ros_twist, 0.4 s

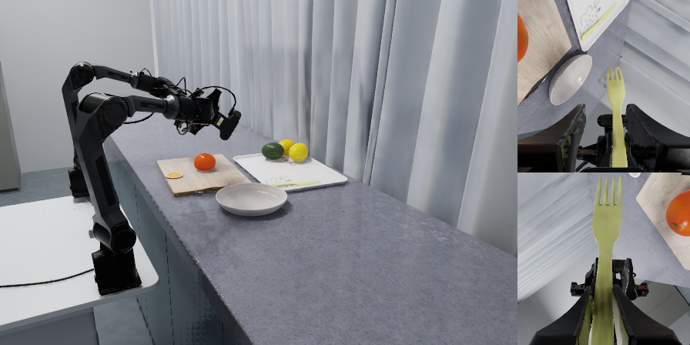R 338 -17 221, 39 89 -26, -58 1 -81, 17. L 358 67 188, 42 -83 -37, 59 -6 80, 40. Camera -110 -1232 480, 43 84 -33, 89 -46 0

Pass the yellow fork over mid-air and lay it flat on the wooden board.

right_twist: {linear: {x: 0.000, y: 0.000, z: -0.002}, angular: {x: 0.00, y: 0.00, z: -0.01}}
right_gripper: {position: 0.000}
left_twist: {linear: {x: -0.009, y: -0.006, z: 0.017}, angular: {x: -0.05, y: 0.00, z: -0.04}}
left_gripper: {position: 0.040}
